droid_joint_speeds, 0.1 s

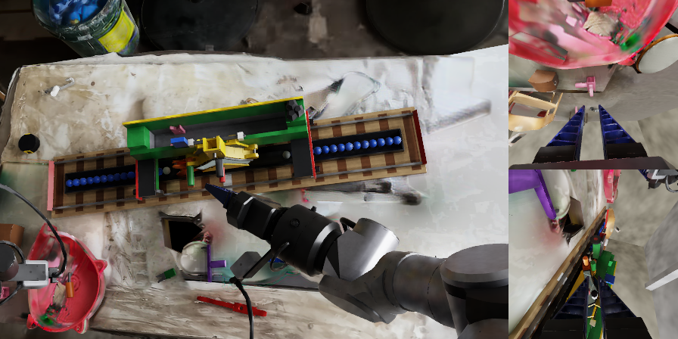R joints -39 -37 94 -69 124 37 -22, 324 7 72, 40 86 -32, -6 38 92, 19. L joints -36 70 -81 -122 37 90 92, 143 407 88, -9 48 -87, -98 -18 1, 29. Camera 142 -205 855, 26 17 -95, 3 -99 -17

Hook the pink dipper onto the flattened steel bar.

[0.00, 0.00, 0.00, 0.00, 0.00, 0.00, 0.00, 0.83, -0.03, 0.00, 0.00, -0.02, 0.01, 0.01, -0.01, 0.71]
